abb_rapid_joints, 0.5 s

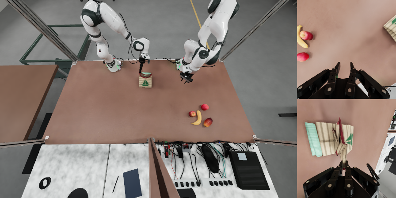R joints 97 1 -16 -137 -38 121 20, 180 -110 164, 50 -23 -83, 86 3 51, 12. L joints -40 -25 17 -147 9 123 15, 374 384 243, 0 0 -100, -70 -72 0, 39. Camera 877 -12 1040, -35 1 -94, 1 100 0
T_ROB_R: MoveAbsJ [96.6,1.1,-15.6,-137.2,-38.0,120.9,19.6], vmax, fine, tool0;
T_ROB_R: g_MoveTo 12.0;
T_ROB_L: MoveAbsJ [-39.9,-25.5,17.4,-147.4,9.4,122.7,15.4], vmax, fine, tool0;
T_ROB_L: g_MoveTo 38.5;

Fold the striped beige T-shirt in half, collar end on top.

T_ROB_R: MoveAbsJ [99.6,7.8,-13.0,-138.2,-42.0,122.9,34.3], vmax, fine, tool0;
T_ROB_R: g_MoveTo 0.3;
T_ROB_L: g_MoveTo 38.1;
